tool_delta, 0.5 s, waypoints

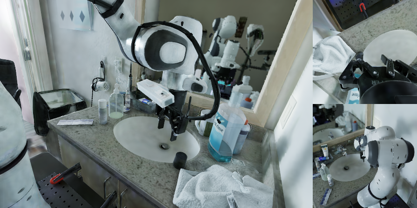R 68 289 442, -2 100 2, -53 -3 85, 70. Camera 403, 4 39 92, 99 -11 0

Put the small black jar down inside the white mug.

R465446542504499510501
